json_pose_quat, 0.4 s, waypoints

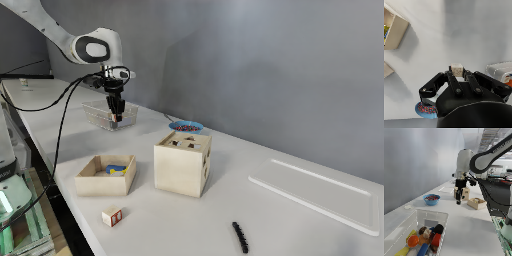R 399 37 124, 2 -1 -100, 3 100 0, 31. Camera 59 -748 357, 68 66 -32, 70 -71 4
{"arm": {"position": [0.399, 0.037, 0.124], "rotation": [0.009, 0.013, 1.000, -0.002], "gripper": 0.031}}

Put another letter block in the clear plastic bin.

{"arm": {"position": [0.464, 0.187, 0.161], "rotation": [0.000, -0.042, 0.999, 0.000], "gripper": 0.000}}
